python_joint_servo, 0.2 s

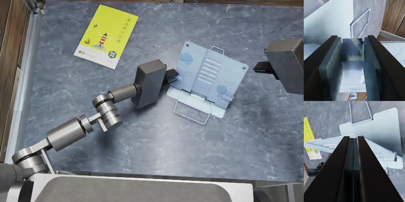R joints 137 -63 57 107 58 -89 -93, 440 -308 214, 38 48 -79, -48 -62 -61, 0. L joints -100 -104 145 -70 2 22 -107, 468 -61 66, 51 -75 -42, 45 -18 88, 16. Camera 62 -11 957, 33 2 -94, 5 -100 0
right.servo_j([2.389, -1.095, 0.986, 1.867, 1.005, -1.547, -1.623])
right.gripper.move(0.000)
left.servo_j([-1.741, -1.823, 2.533, -1.215, 0.034, 0.377, -1.876])
left.gripper.move(0.016)

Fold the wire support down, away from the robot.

right.servo_j([2.384, -1.101, 0.979, 1.868, 0.999, -1.544, -1.625])
left.servo_j([-1.834, -1.835, 2.559, -1.191, -0.078, 0.506, -1.919])
left.gripper.move(0.000)
